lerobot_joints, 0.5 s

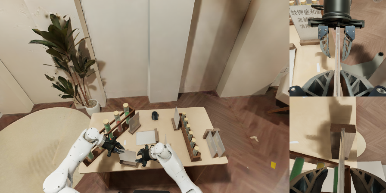R joints -63 -77 56 -97 160 -45 -73, 409 98 142, 12 71 -70, -99 12 -4, 40. L joints 12 -27 -4 -77 -49 -3 -80, 418 195 222, -12 -78 -62, -99 15 1, 6. Camera -59 8 1243, 71 3 -71, 3 -100 -2
{"right_j1.pos": -62.5, "right_j2.pos": -77.4, "right_j3.pos": 56.2, "right_j4.pos": -97.3, "right_j5.pos": 159.6, "right_j6.pos": -45.0, "right_j7.pos": -72.7, "right_grip.pos": 47, "left_j1.pos": 12.0, "left_j2.pos": -26.6, "left_j3.pos": -3.5, "left_j4.pos": -77.4, "left_j5.pos": -49.2, "left_j6.pos": -3.2, "left_j7.pos": -80.0, "left_grip.pos": 7}

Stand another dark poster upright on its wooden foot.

{"right_j1.pos": -62.9, "right_j2.pos": -64.9, "right_j3.pos": 54.6, "right_j4.pos": -111.6, "right_j5.pos": 152.5, "right_j6.pos": -36.4, "right_j7.pos": -71.3, "right_grip.pos": 47, "left_j1.pos": 9.3, "left_j2.pos": -23.4, "left_j3.pos": 0.3, "left_j4.pos": -82.3, "left_j5.pos": -52.5, "left_j6.pos": 1.5, "left_j7.pos": -71.4, "left_grip.pos": 0}
